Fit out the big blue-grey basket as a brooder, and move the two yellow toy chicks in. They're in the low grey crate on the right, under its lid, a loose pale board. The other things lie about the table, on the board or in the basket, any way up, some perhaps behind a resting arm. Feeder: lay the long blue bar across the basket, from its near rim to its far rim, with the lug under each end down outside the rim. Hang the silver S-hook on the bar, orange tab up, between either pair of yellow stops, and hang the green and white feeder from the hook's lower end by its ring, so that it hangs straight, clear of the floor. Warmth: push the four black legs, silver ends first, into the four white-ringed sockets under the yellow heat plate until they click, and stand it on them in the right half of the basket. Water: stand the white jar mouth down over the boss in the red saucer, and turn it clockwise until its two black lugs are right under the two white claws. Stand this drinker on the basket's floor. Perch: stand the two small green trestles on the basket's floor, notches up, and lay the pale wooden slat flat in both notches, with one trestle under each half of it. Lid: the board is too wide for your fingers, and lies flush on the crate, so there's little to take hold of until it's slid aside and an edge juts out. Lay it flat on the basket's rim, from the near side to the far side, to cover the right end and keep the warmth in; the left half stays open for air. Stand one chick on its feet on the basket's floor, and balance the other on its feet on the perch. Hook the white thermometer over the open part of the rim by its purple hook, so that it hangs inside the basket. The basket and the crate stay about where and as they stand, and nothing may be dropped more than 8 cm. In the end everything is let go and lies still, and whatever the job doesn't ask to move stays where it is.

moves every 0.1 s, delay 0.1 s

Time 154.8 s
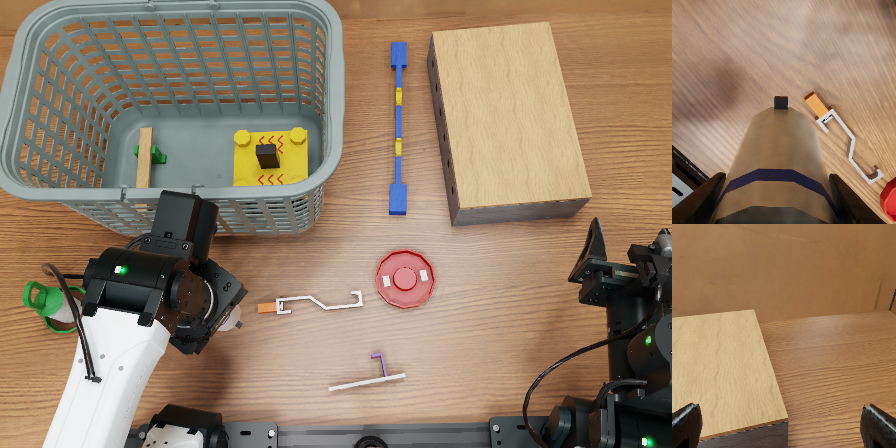C570 R580667309520516597598499480076 L453684287503600509563491577047

R501504500 L545484500508548501490
R501502500 L549484499508549501490
L552485499507549500490
L557487503505548501490
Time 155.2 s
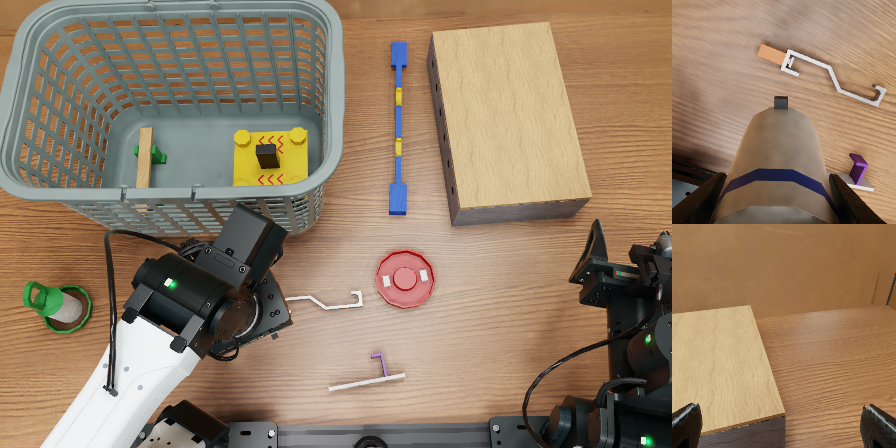C570 R581668309521518596598499479076 L468682284508599511593489536047

L561489506504546501490
L564498514502540503490
L564504520500534504490
L561513529498526505490
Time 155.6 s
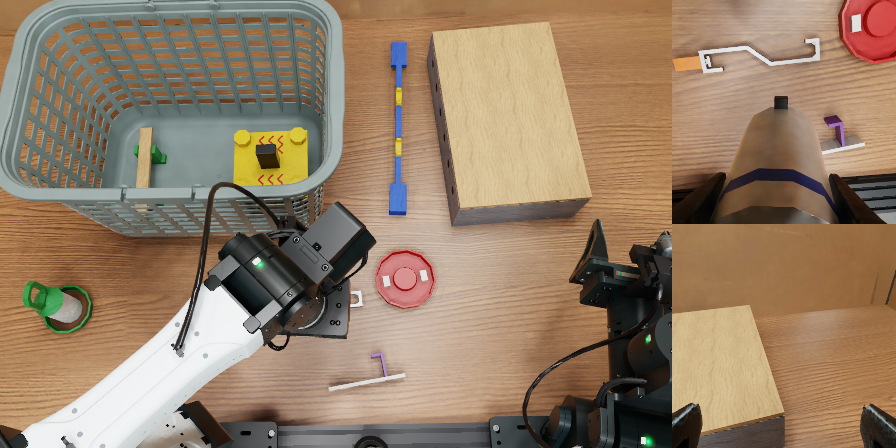C570 R581668308521518596598499479076 L490682287508600507599493488047

L559519534498521505490
L556522538499516504490
L554522539500514503490
L547522535501511502490
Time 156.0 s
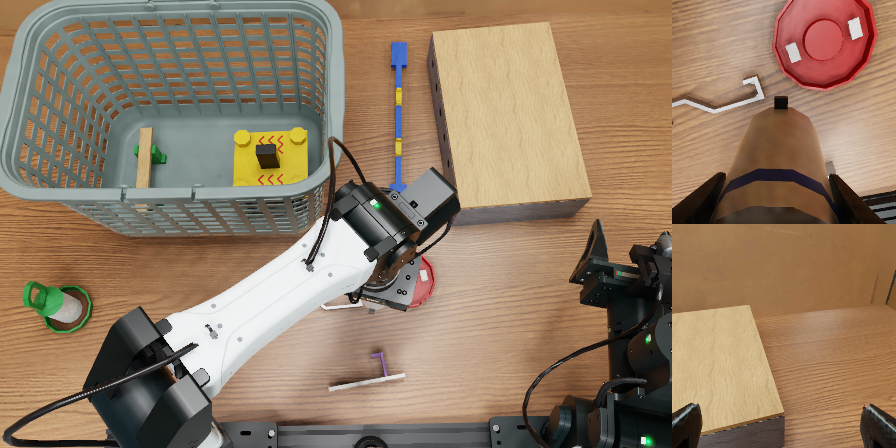C570 R581668308521518596598499479076 L508692299500600500596500473047

L540524529502509500490
L525526517502507500490
L513527509501505501490
L506520504501504501490
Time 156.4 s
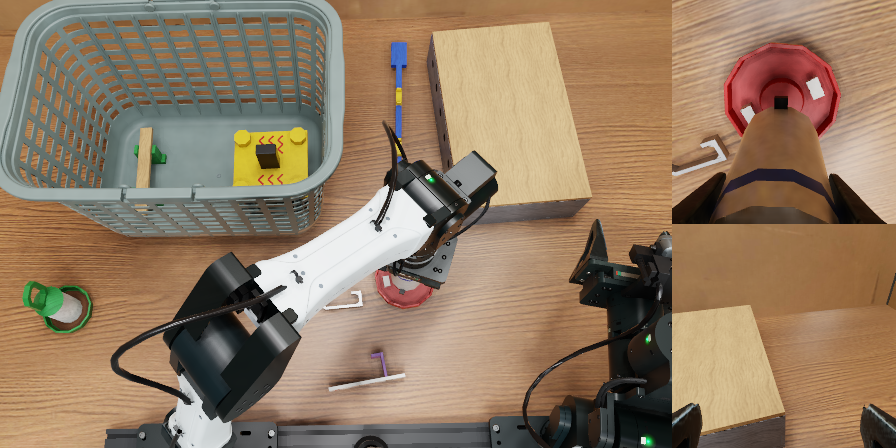C570 R581668309521518596598499479076 L516700305500600499595500470047

L501518501501503501490
L499513499500503502490
L498509498500503502490
L499505499500503502490
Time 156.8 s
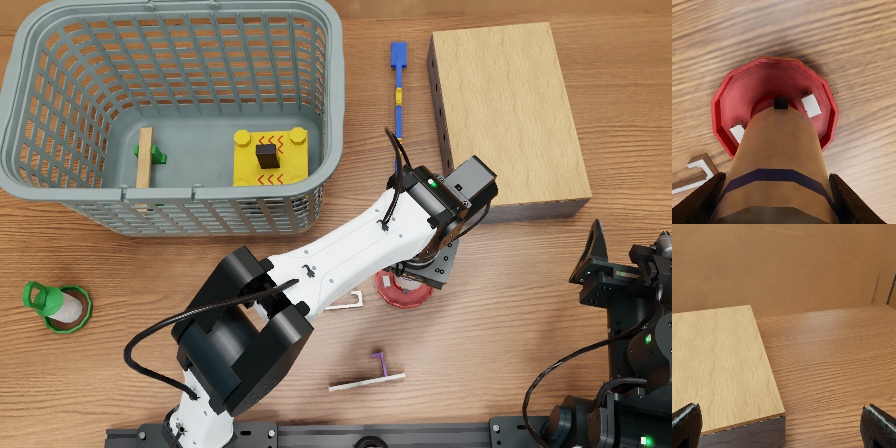C570 R581668309521518596598499479076 L517704306501600500595499469047

L499505499500503502490
L500504500500503502490
L500504500500503502490
L500503500501503501490
hold
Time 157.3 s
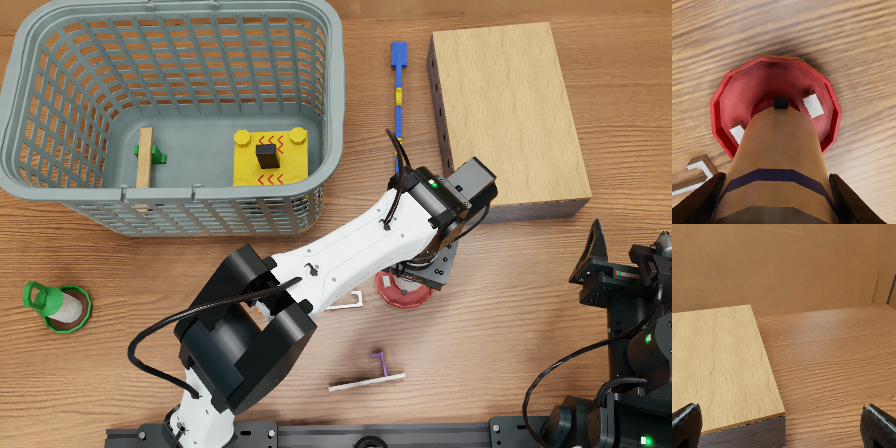C570 R581668309521518596598499479076 L517705306500600499595500468047

hold
hold
hold
hold
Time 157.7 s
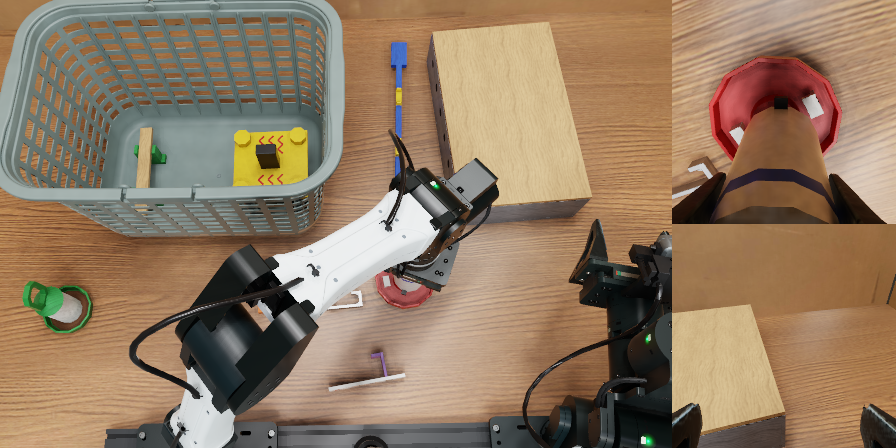C570 R581668309521518596598499479076 L517706306499600500594501467047

hold
hold
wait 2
L498502502500502500490
L496506505500505500490
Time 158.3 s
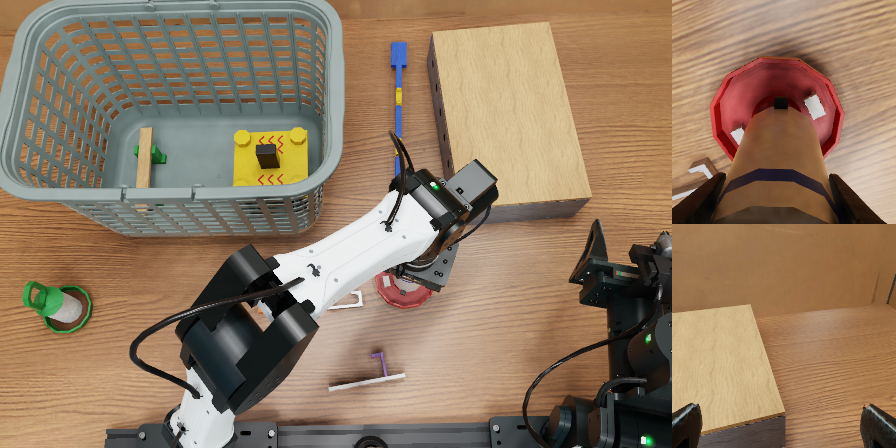C570 R581668309521518596598499479076 L517706306499600500594501466047

L496510504500505500490
L496512504500503501490
L497513501
L498513500
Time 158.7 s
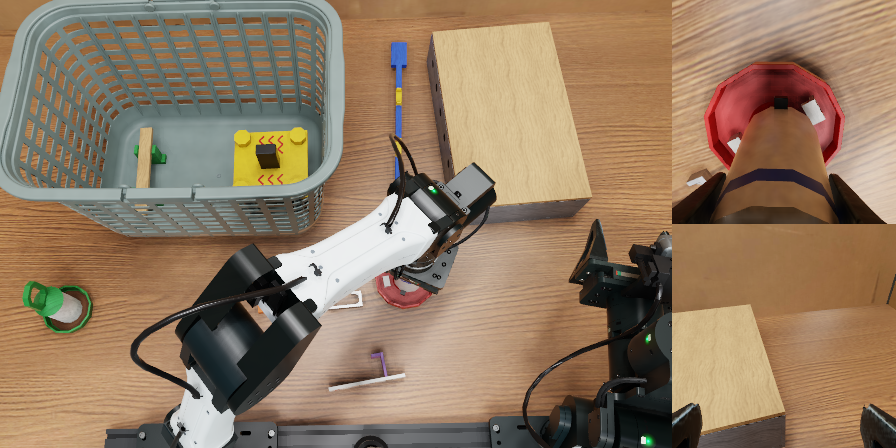C570 R581668309521518596598499479076 L517708306500600501592501462047

L497511500
L496509500
L497507501
L497507501
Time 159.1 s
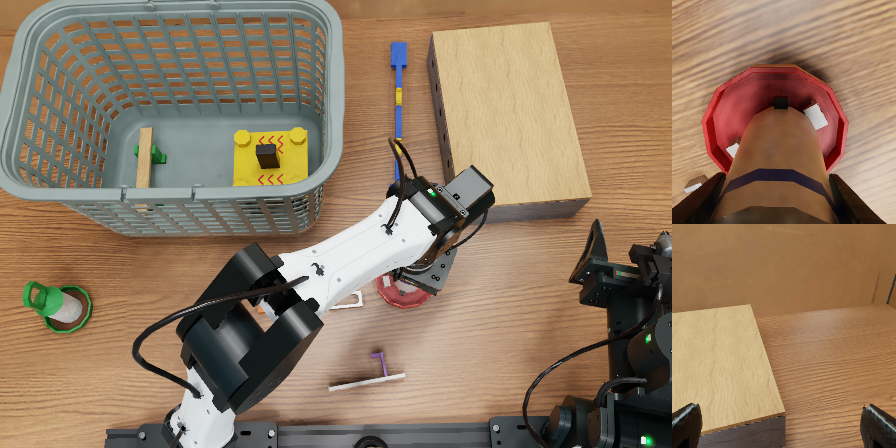C570 R581668309521518596598499479076 L517710306500600502592501462047

L497506501
L497506501
L497505501
L498503501
L499503501
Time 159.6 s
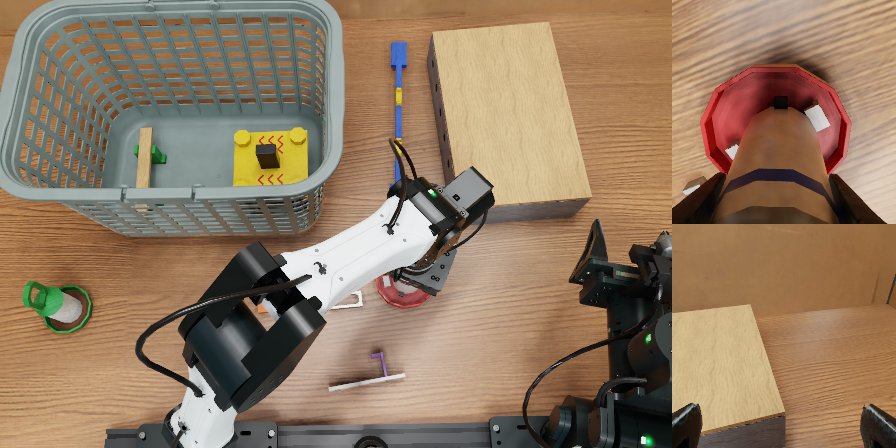C570 R581668309521518596598499479076 L517710306499600501592501462047

L499503500
L499503500
L500503500
L500503500
L498499501
L497495502
L497495502
L499495503
L500493504
L501492504
L501491504
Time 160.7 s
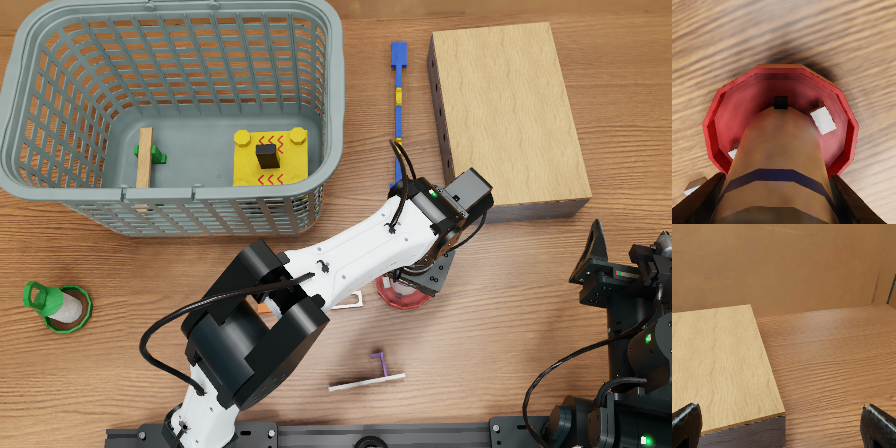C570 R581668309521518596598499479076 L516711306498600500592502461047

L501491504
L502492504
L503492504
L504492504
L504493503
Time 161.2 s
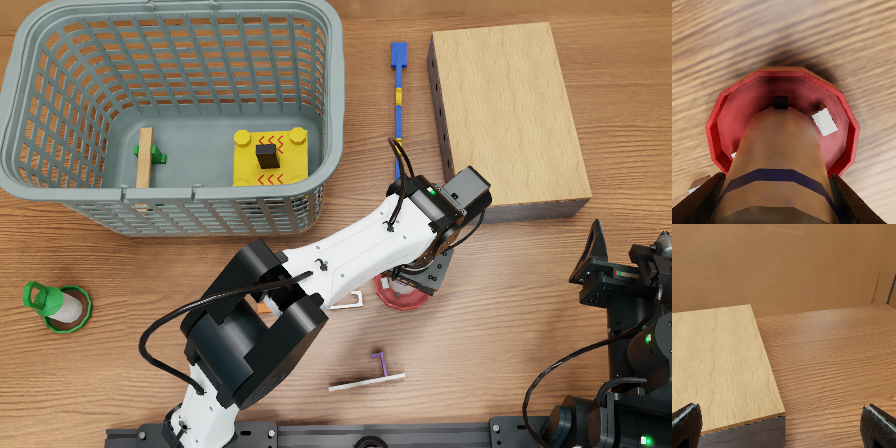C570 R581668309521518596598499479076 L516711306497600500592502462047

L503494502
L501496501
L501496500
L501496500
L501496500
L501497500
L501497500
L501498500
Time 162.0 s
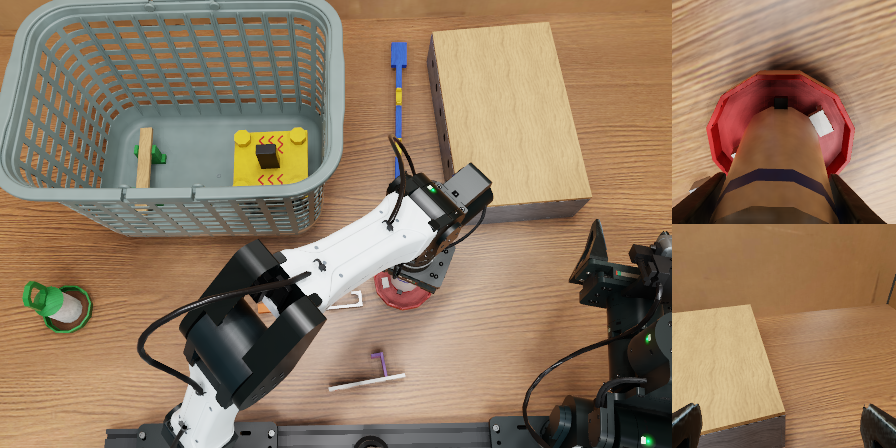C570 R581668309521518596598499479076 L516710307498600501592502462047

hold
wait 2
L497506496499500500490
L494512493498499500490
L494509494
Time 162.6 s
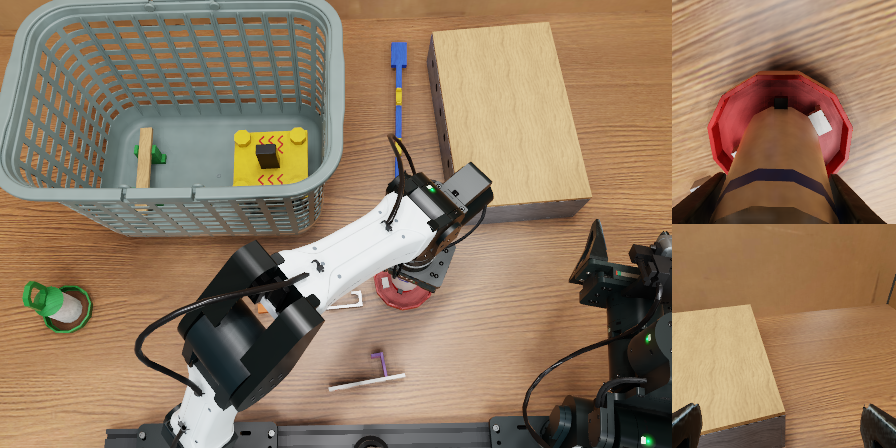C570 R581668309521518596598499479076 L517710307500600502592501462047

L495506496498500501490
L497504497
L497504497
L497504497
L497504497
L497504497
L497504497
L497504497
L497504497
L497504497
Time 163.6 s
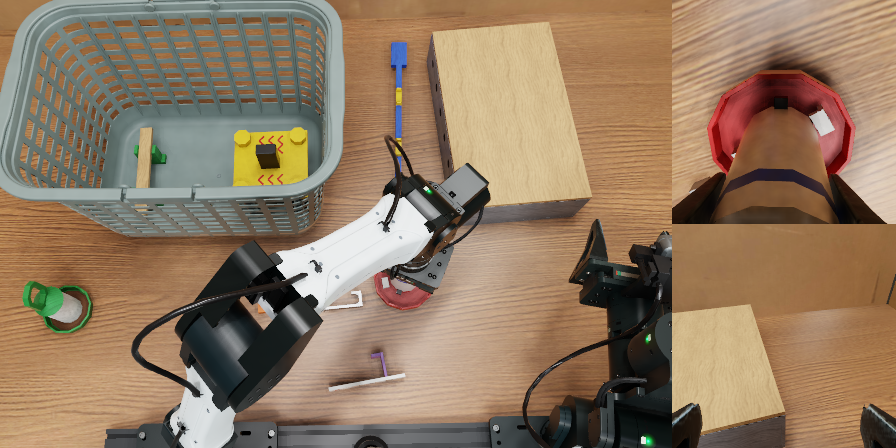C570 R581668309521518596598499479076 L516710307499600501592501462047

L498503498
L499502499
hold
hold
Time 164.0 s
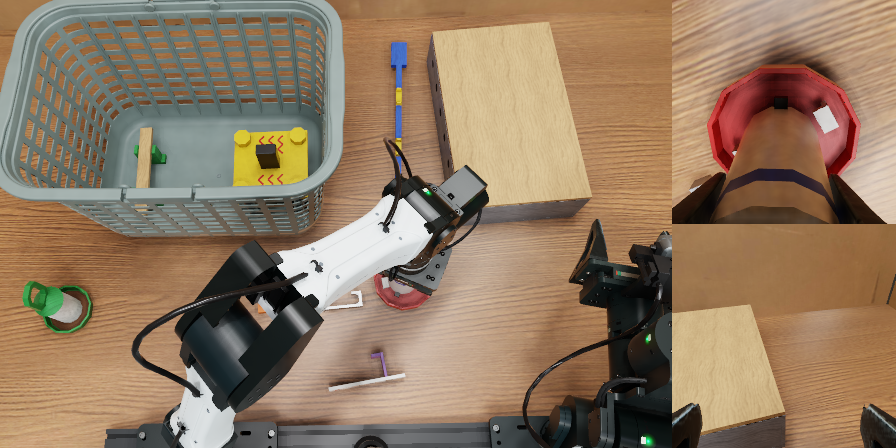C570 R581668309521518596598499479076 L515711306499600500592501462047

L498509498500500501490
L497517497499500502490
L497516497499502502490
L498512498499504502490
L498511498499518502490
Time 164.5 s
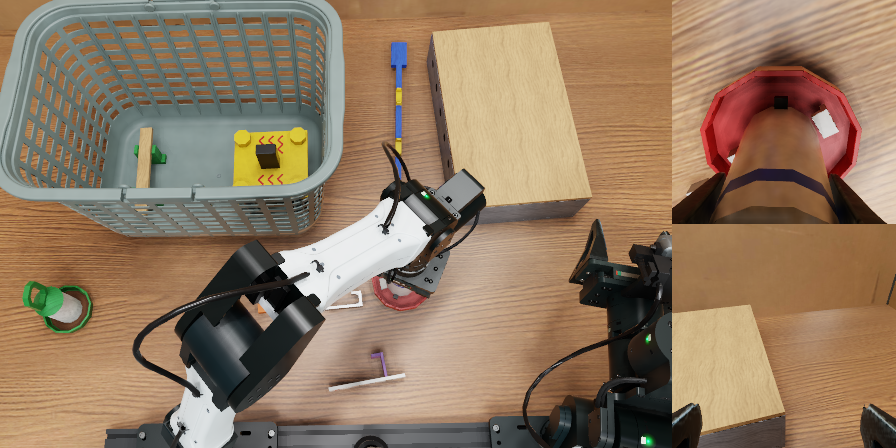C570 R581668309521518596598499479076 L515712306499600500592501461047

L499511498499531502490
L499511498499542502490
L499511498499548502490
L499511497499551502490
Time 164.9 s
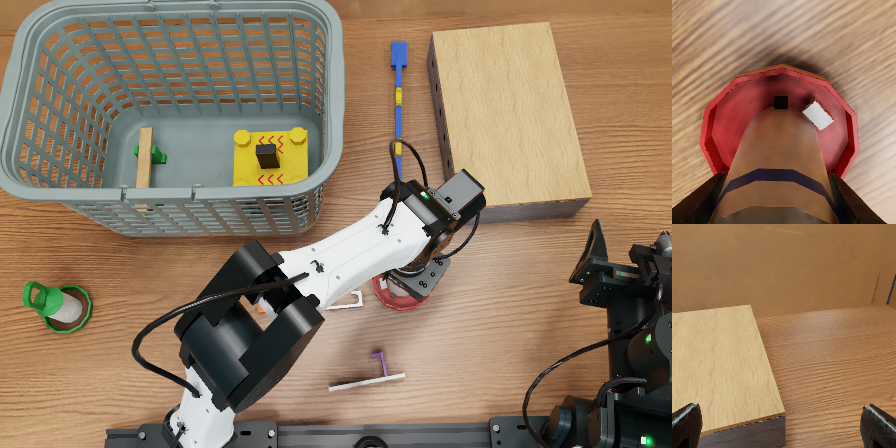C570 R581668309521518596598499479076 L515712306499600500578501438047

L499510497499553501490
L499510497499554501490
L499511497498554502490
L499511498498550502490
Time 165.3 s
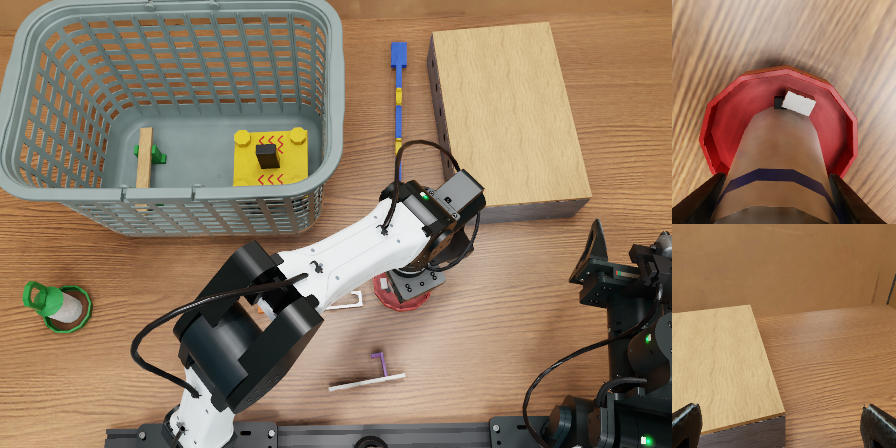C570 R581668309521518596598499479076 L515712306500600501539501408047

L499510498498546502490
L500507500500532501490
L502503502501520501490
L502503502500510501490
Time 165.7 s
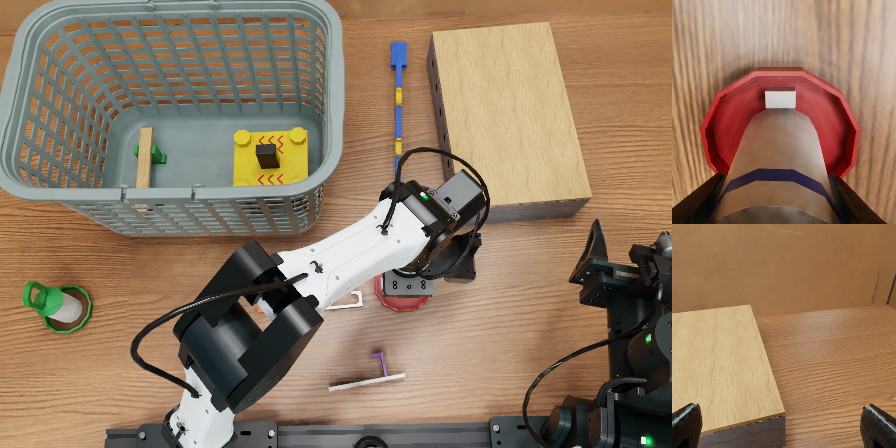C570 R581668309521518596598499479076 L515712306500600501500501400047

L502503502500505501490
L502503502
L502503502
L502503502
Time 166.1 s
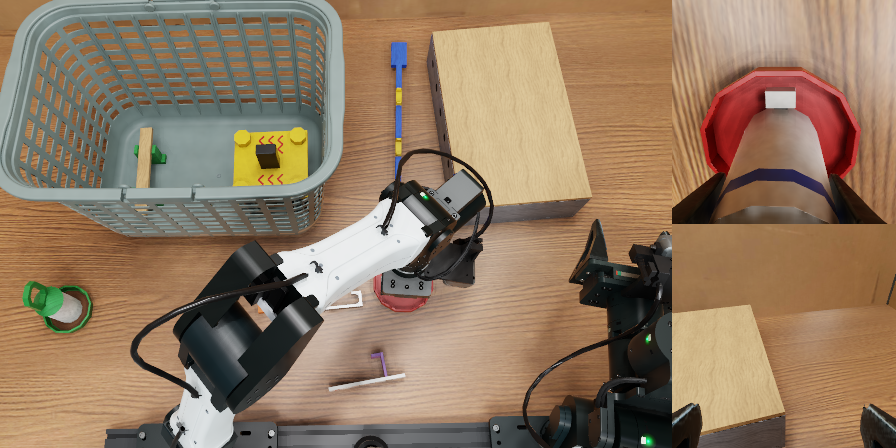C570 R581668309521518596598499479076 L515712306501600501494501400047

L502503502
L502503502
L502503503
L502503502
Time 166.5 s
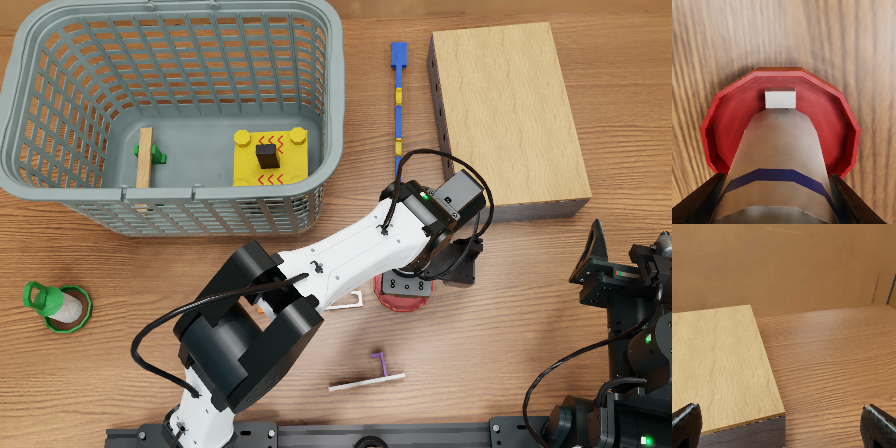C570 R581668309521518596598499479076 L515712306500600501494501400047

L502503502
L501503501
L500503501
L500503500
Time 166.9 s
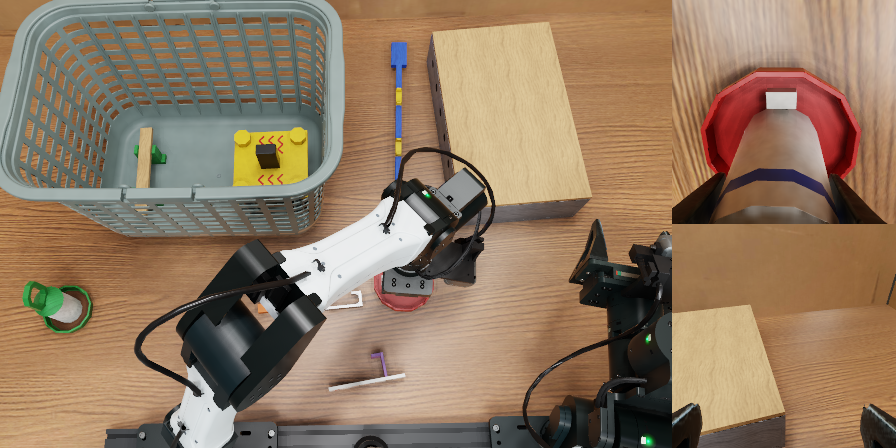C570 R581668309521518596598499479076 L516712306500600501494501400047

L500502500
L501496501
L503489502501500499490
L503477502
L503465502502500497490
L505448503505500493490
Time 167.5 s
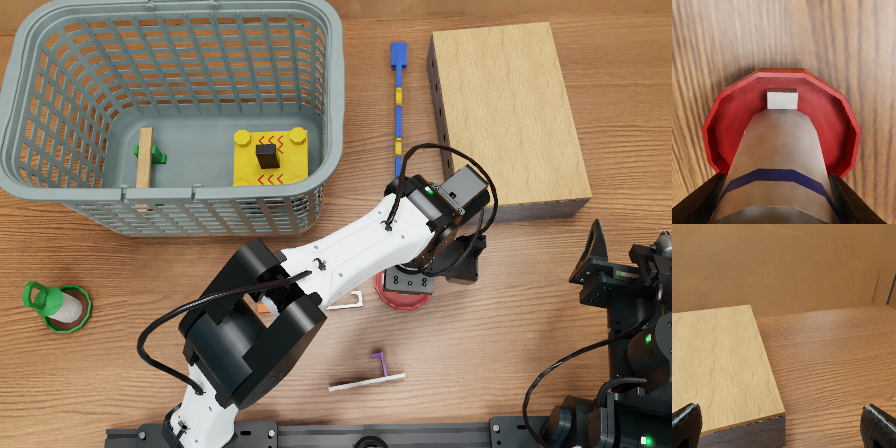C570 R581668309521518596598499479076 L516710307499600500493500400047

L506434505508500489490
L505417506511500485490
L505407507513500482490
L500406506513498481490
